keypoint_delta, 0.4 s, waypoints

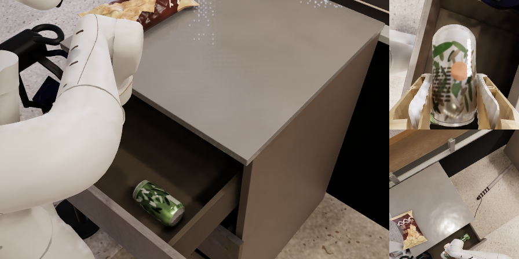R -208 775 750, -24 95 21, 42 -10 90, 67. Camera 758, 0 74 68, 100 0 0

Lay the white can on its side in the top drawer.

R513651487452471560481475527
